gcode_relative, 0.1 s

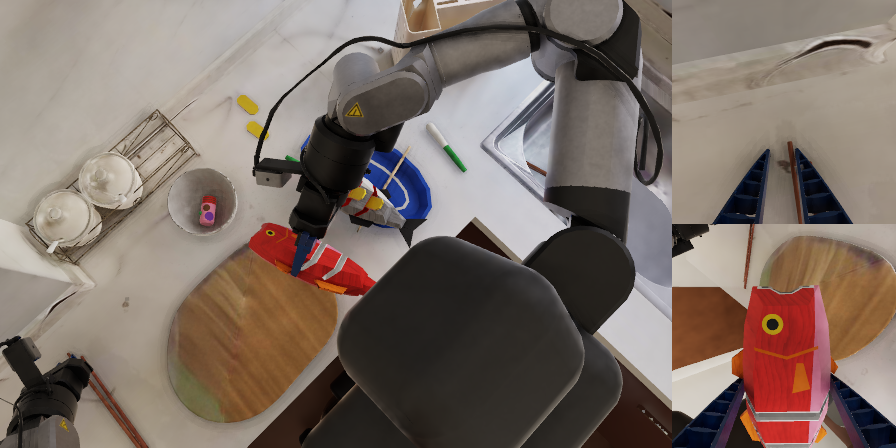R 264 -24 407, -24 66 -71, 26 -66 -70, 77. L 466 428 189, 53 -8 -85, -18 -98 -1, 24. Camera 141 30 1240, 15 -15 -98, -70 -71 0

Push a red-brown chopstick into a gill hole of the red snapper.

T1 G91 G1 X0.0 Y0.0 Z0.0 A0.0 B0.0 C0.0 S36.7
T2 G91 G1 X1.4 Y6.1 Z-0.4 A0.0 B0.0 C0.0 S24.3
